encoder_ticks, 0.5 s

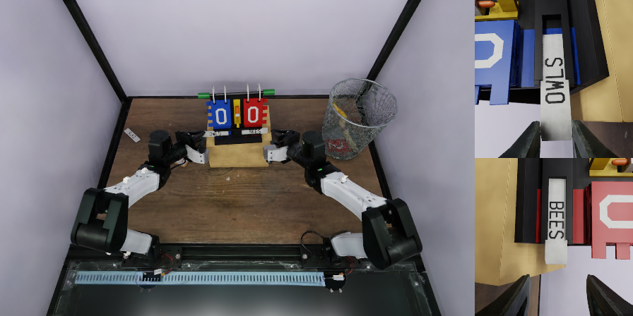R joints 21 75 38 20 -16 -84, 367 -117 209, 76 57 -30, 35 3 94, 43. L joints -14 82 37 29 29 85, 383 139 195, 71 -65 -26, -34 0 -94, 23. Camera -172 3 959, 52 1 -86, 0 -100 -1
2282,2904,2481,2272,1869,1088,43,1891,2985,2467,2373,2375,3012,23

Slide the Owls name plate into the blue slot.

2282,2904,2481,2272,1869,1088,42,1849,3009,2484,2386,2341,2996,0
